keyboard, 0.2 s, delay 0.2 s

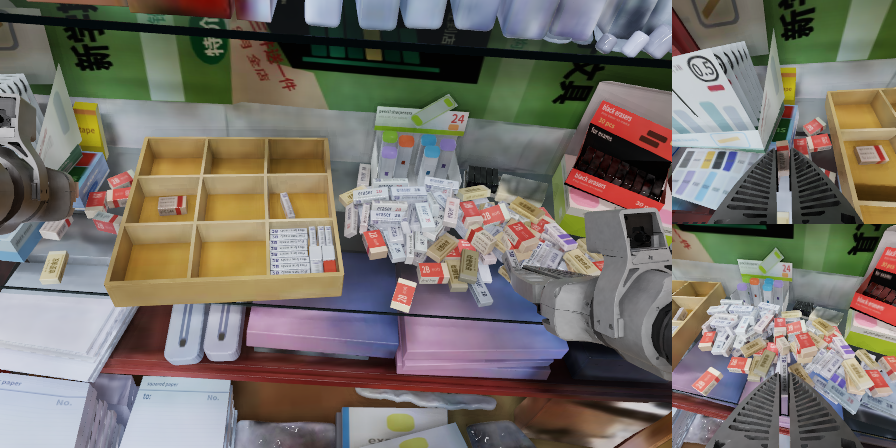R 269 488 374, -11 68 73, 99 0 15, 10. L -356 484 490, -22 68 70, 98 13 17, 16. Camera 568, 4 74 68, 100 -6 0

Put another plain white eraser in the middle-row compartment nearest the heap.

R> a24 r13 w12 x5 L> d12 r11 w1 x4
